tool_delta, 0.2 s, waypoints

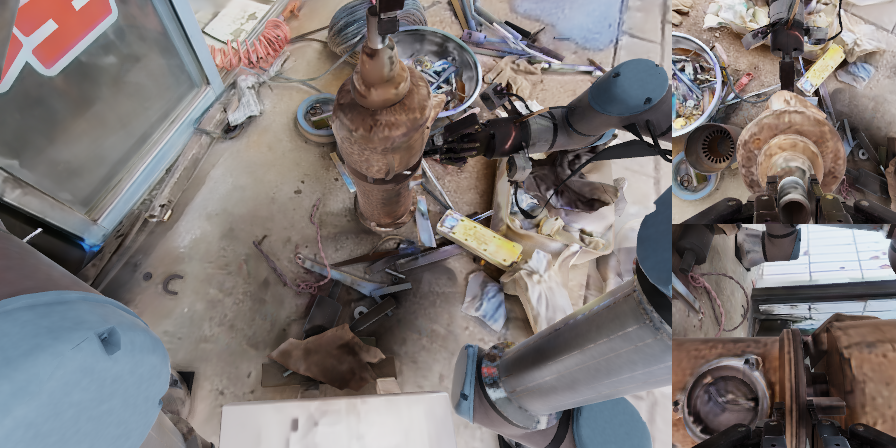R 170 502 390, -99 14 -5, -14 -99 1, 19. L 58 243 384, 13 99 1, 4 1 -100, 26. Camera 754, -1 91 41, 100 1 0

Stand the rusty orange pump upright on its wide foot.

R498492491496500500481 L517500508499502500474
